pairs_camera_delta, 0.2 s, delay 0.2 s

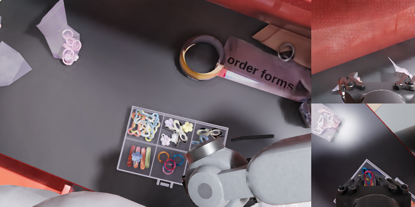R 98 147 1021, 4 11 99, -90 44 -2, 25. L -369 -161 899, 55 -46 70, 71 70 -10, 89. Camera 1052, 0 -20 -98

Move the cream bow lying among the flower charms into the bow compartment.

R: position x=+0 y=+1 z=+0 rotation rx=-0.1 ry=-0.2 rz=+0.1 grip=+12
